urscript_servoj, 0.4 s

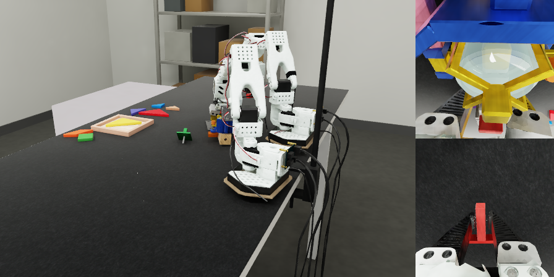R joints 50 32 -30 89 26, 165 -313 71, 0 2 -100, 89 -46 -1, 9. L joints 51 33 -11 43 91, 177 -135 31, 24 -35 -91, 86 51 3, 25. Camera -224 738 340, 42 -84 -35, -89 -45 0
servoj([0.8669, 0.5580, -0.5314, 1.5574, 0.4575]) # right
rq_move(233) # right
servoj([0.8926, 0.5807, -0.1936, 0.7545, 1.5845]) # left
rq_move(197) # left

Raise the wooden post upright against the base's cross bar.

rq_move(255) # right
servoj([0.8877, 0.4859, -0.2513, 0.8634, 1.0064]) # left
rq_move(255) # left
